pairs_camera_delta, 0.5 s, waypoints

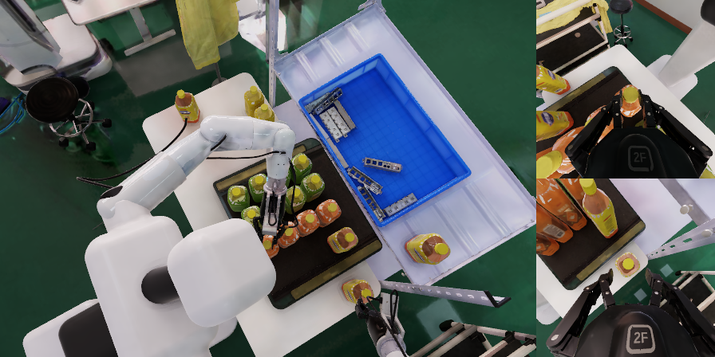R 346 414 1114, 7 -16 99, 98 18 -4, 65. L -3 236 1173, -9 87 49, -99 -13 3, 31. Camera 1446, 0 -27 -96

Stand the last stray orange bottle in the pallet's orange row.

R: position x=+2 y=-2 z=+20 rotation rx=+0.1 ry=+0.0 rz=+0.1 grip=+1 | L: position x=+1 y=+1 z=+0 grip=+35
